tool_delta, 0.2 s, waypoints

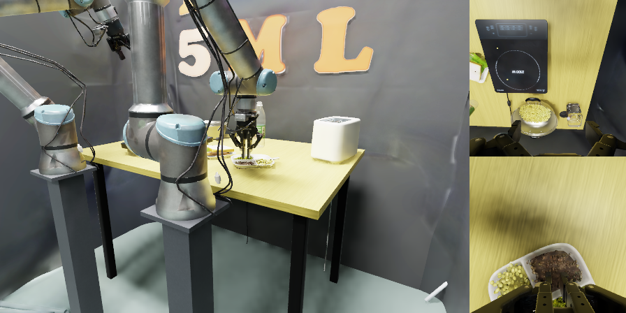R 44 263 1025, 0 100 0, -95 0 32, 15. L -479 -113 1331, 28 87 40, -84 3 53, 88. Camera 311, 0 25 97, 100 0 0

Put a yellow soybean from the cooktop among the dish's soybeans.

R499503498500500500499
